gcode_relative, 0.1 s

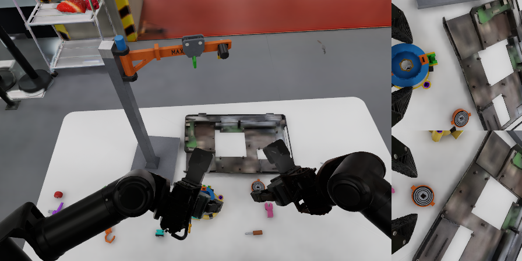R 471 -167 52, 41 23 -88, 50 -87 1, 60. L 433 17 81, 41 -20 -89, -42 -91 0, 68. Camera 144 -2 845, 56 5 -82, 1 -100 -5

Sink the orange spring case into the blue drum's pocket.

T1 G91 G1 X0.0 Y0.0 Z0.0 A0.0 B0.0 C0.0 S59.6
T2 G91 G1 X-0.5 Y-1.6 Z-2.4 A0.2 B0.0 C-0.2 S26.9
